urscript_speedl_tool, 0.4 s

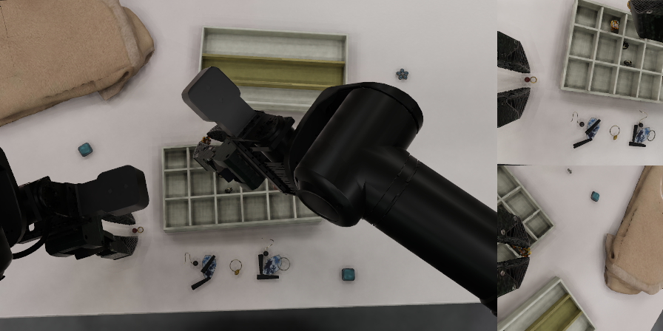R -55 880 274, -42 84 34, 63 0 78, 14. L -171 927 155, 34 94 7, 22 -1 -98, 20. Camera 943, 0 97 26, 100 0 0

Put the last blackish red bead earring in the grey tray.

speedl(in_tool([-0.004, -0.023, 0.035, 0.01, 0.05, -0.04]), a=5) # right
rq_move(182) # right
speedl(in_tool([-0.001, 0.000, 0.000, 0.01, 0.00, 0.01]), a=5) # left
rq_move(255) # left
